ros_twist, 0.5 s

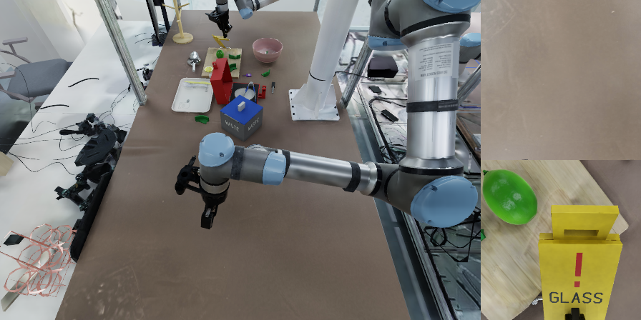R 537 -591 101, -3 -6 -100, 75 -66 1, 9. L 475 804 275, 11 5 -99, -21 -97 -7, 87. Camera 377 1125 1005, 2 -58 -81, -100 -3 0

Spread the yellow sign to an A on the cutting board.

right_twist: {linear: {x: 0.009, y: -0.010, z: 0.003}, angular: {x: -0.55, y: 0.41, z: 0.13}}
right_gripper: {position: 0.000}
left_twist: {linear: {x: 0.000, y: 0.000, z: 0.000}, angular: {x: 0.00, y: 0.00, z: 0.00}}
left_gripper: {position: 0.087}
